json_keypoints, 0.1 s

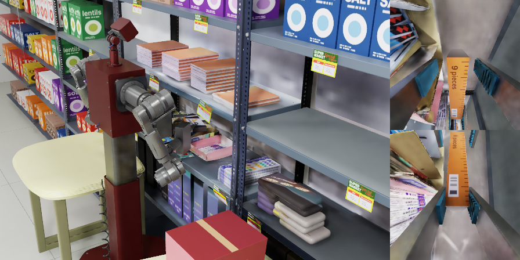R 416 -10 137, 86 51 1, -1 -1 100, 27. L 437 112 136, 96 -27 0, 0 0 100, 58. Camera -848 -1966 1091, 50 78 -38, 84 -54 0
{"right": {"points": [312.3, -70.7, 135.0, 415.9, -9.5, 113.0, 415.3, -9.8, 160.2]}, "left": {"points": [321.1, 143.8, 136.9, 436.9, 111.9, 175.3, 436.6, 111.9, 97.7]}}

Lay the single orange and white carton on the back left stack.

{"right": {"points": [312.3, -70.7, 134.9, 415.9, -9.6, 115.2, 415.4, -9.9, 157.8]}, "left": {"points": [321.0, 143.7, 137.0, 436.9, 111.8, 171.6, 436.6, 112.0, 101.4]}}
